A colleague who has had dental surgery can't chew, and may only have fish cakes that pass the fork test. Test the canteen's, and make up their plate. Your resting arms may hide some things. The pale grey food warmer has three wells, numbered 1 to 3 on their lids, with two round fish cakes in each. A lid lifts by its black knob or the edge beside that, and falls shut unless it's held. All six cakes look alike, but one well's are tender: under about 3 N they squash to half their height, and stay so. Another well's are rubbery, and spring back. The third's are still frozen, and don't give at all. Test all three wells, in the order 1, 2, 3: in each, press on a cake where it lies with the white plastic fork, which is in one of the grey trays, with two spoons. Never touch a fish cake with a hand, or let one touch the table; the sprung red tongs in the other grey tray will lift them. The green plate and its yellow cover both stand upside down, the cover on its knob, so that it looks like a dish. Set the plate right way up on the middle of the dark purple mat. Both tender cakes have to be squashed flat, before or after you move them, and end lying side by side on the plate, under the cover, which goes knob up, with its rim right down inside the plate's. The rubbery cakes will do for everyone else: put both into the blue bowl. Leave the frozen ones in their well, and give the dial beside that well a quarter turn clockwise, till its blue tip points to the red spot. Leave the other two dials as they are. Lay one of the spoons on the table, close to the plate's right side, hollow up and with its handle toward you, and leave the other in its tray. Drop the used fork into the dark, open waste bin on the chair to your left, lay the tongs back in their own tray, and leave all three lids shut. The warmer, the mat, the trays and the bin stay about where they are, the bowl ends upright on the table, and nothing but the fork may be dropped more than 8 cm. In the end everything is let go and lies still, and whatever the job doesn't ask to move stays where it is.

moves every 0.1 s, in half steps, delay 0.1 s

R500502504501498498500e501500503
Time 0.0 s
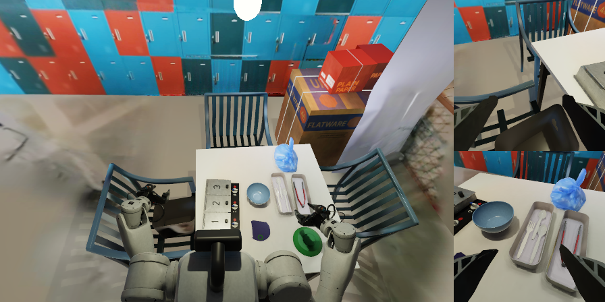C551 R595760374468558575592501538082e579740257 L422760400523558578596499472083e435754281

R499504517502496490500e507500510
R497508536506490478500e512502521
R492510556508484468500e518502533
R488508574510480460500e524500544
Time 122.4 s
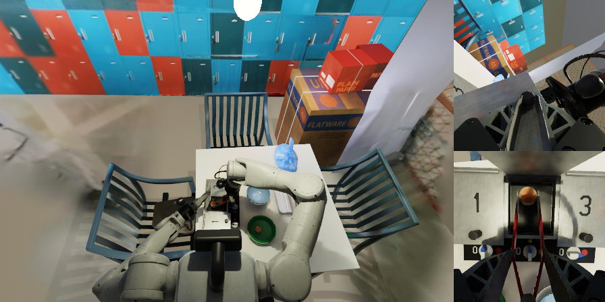C551 R506769390486599500502500600038e574674347 L481759394573483566518412457017e401739285

R500494500e496484498
hold
hold
hold
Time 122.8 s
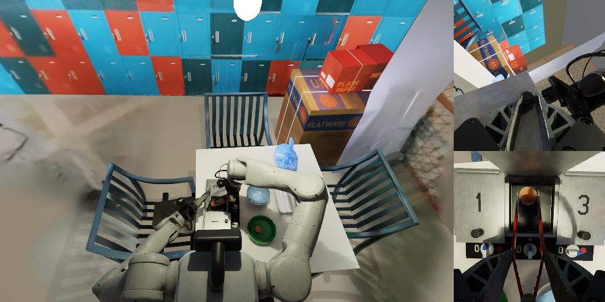C551 R506769390486599500502500600038e575671346 L481759394573483566518412457017e401739285

hold
R513496500
R530494501501500498490
R556492504502500496490
R568490501500500496490
R574490501
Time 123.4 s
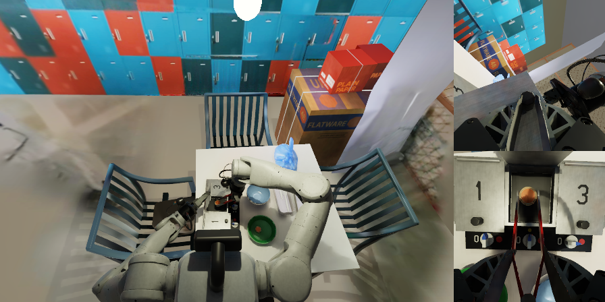C551 R514767391487599500501500600038e578670344 L481759394573483566518412457017e401739285

R572492498500500496490 L504500502500498504490
R573492494 L508502502500498509490
R574492492 L510502502501498512490
R553496496501502498490 L505502503500498509490
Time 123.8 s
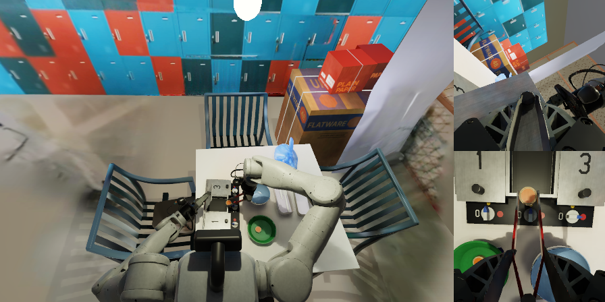C551 R530766390489599500501500600038e586667338 L483760394573486567523413457017e400739285

R546502482 L511504501501500516490
R553508467 L519506502501500522490
R566510462 L522506501502500525490
R543506474 L513504501501498516490
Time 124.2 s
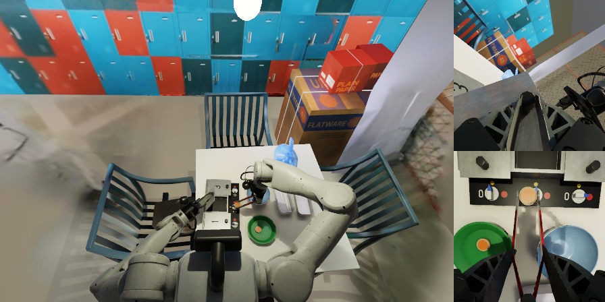C551 R541767385490600500502500600038e594666331 L487761393575496566534416457017e399737286

R540508470 L513506501503498517490
R549510461499498502490 L517508501502500523490
R559514453 L522510501502500525490
R538508469 L513506501501500518490
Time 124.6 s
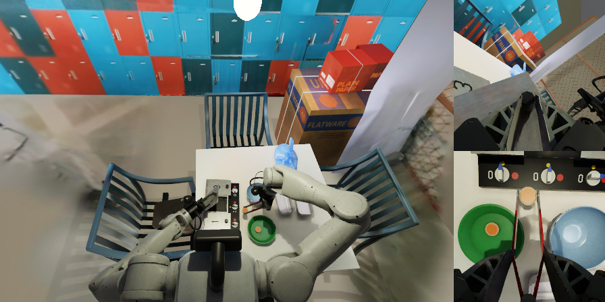C551 R551769378490599500501500600038e601668322 L491763393574506567546423456017e398737287

R537508469501502503490e533520453 L513508501501500518490
R549510461e539526439 L517510501502500523490
R555514453498502504490 L519512502503500526490
R535508468 L513508501503500517490
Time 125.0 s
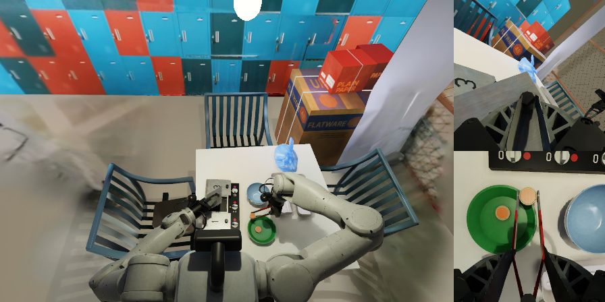C551 R560771371488599500501500600038e608671312 L494765393573517567557430456017e398736289

R538510469 L513508501501500516490
R548512463501500503490 L515514500501498522490
R557514454 L517516501502500525490
R537508469 L513510501501500516490
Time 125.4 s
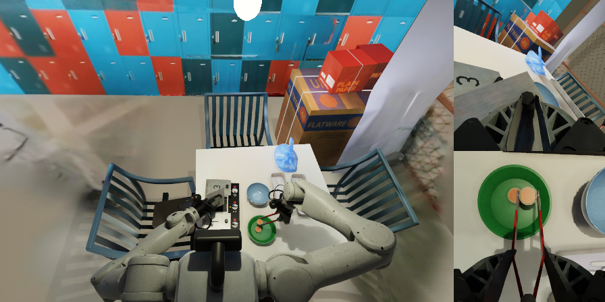C551 R570773363487599500501500600038e613676301 L497768393569527567566439456017e399737291

R526522477 L515516500502500523490
R529538476501498503490 L522526501504500535490
R521540479 L524532500503500541490
R510530492 L522534501501500540490
